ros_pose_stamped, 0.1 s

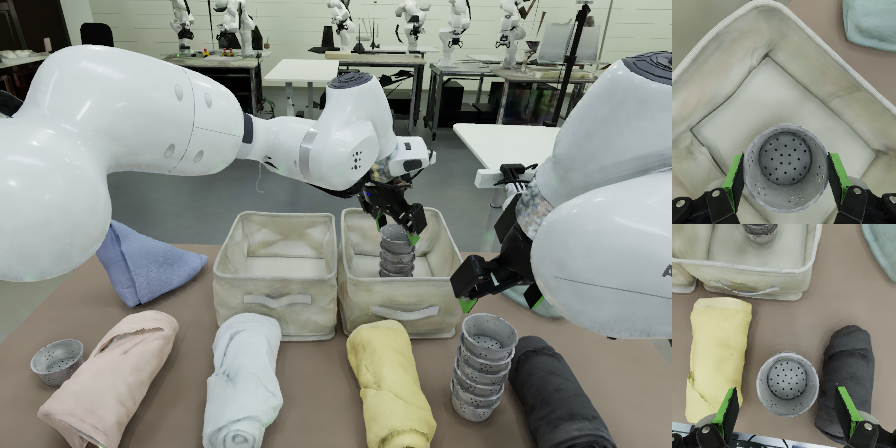R 344 -228 205, 41 7 -91, 17 -99 0, 87. L 630 -134 144, 29 -33 -90, -71 -71 4, 75. Camera -103 -22 562, 88 2 -48, 3 -100 2
right_pose: {position: {x: 0.3435, y: -0.2281, z: 0.2054}, orientation: {x: -0.973, y: -0.084, z: -0.214, w: 0.018}}
right_gripper: {position: 0.0870}
left_pose: {position: {x: 0.6300, y: -0.1344, z: 0.1438}, orientation: {x: 0.902, y: -0.370, z: 0.201, w: 0.102}}
left_gripper: {position: 0.0746}

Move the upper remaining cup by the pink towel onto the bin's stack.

right_pose: {position: {x: 0.3435, y: -0.2281, z: 0.2053}, orientation: {x: -0.973, y: -0.084, z: -0.214, w: 0.018}}
left_pose: {position: {x: 0.6307, y: -0.1352, z: 0.1366}, orientation: {x: 0.901, y: -0.370, z: 0.203, w: 0.102}}
left_gripper: {position: 0.0351}
